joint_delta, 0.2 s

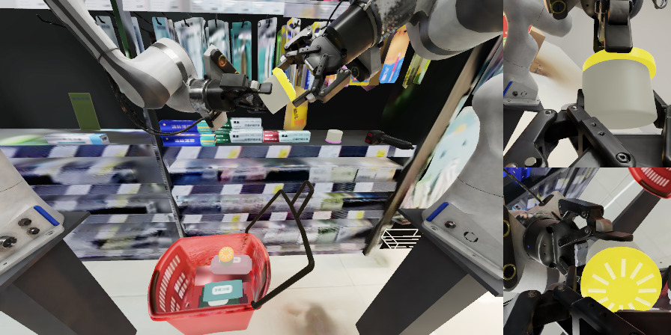R joints 82 -29 4 -163 20 186 -69, 77 -75 250, 11 77 -63, -69 -40 -60, 87. L joints -40 8 -26 -135 -118 111 -63, 75 -56 237, -53 -85 5, -72 48 50, 62. Camera -306 2 268, 88 -3 -48, -2 -100 1

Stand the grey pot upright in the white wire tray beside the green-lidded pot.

R519515480505498514493496 L500500500500500500500459
